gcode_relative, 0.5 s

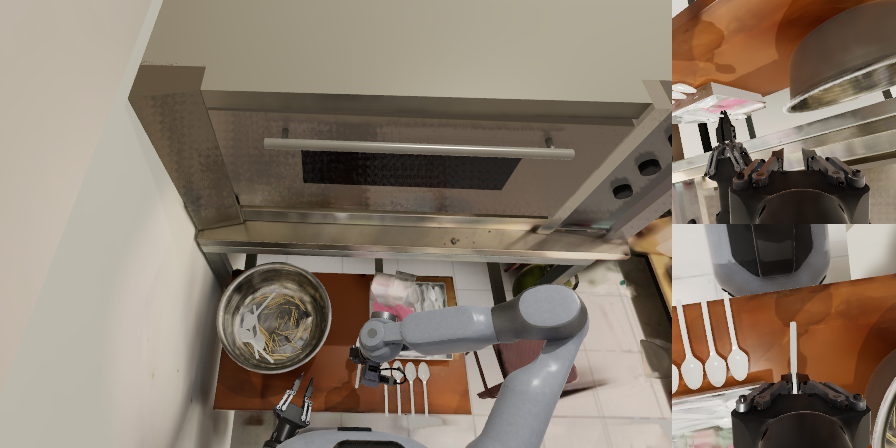R 308 -44 93, 3 10 -99, 14 98 11, 6. L 250 99 187, 92 -32 -23, 37 90 24, 24. Camera 59 50 1316, 50 -1 -87, 1 -100 2

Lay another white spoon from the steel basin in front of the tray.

T1 G91 G1 X-32.2 Y-26.2 Z-32.6 A-3.6 B-1.1 C5.1 S0.0
T2 G91 G1 X0.1 Y-0.1 Z-0.1 A0.0 B0.0 C0.0 S24.6
